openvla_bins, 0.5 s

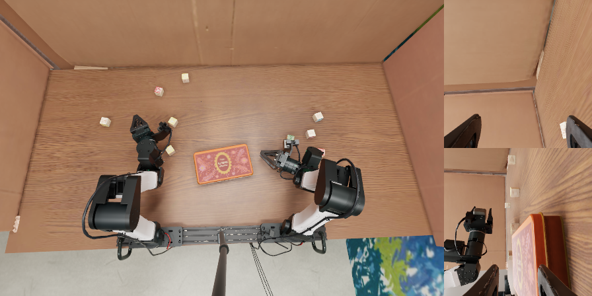R 166 26 896, -89 -38 25, 14 30 94, 30. L -318 -99 859, -44 -81 38, 4 40 92, 59. Camera 932, 0 -29 -96

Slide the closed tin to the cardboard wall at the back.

115 133 101 123 163 107 182 128 128 128 128 128 128 157
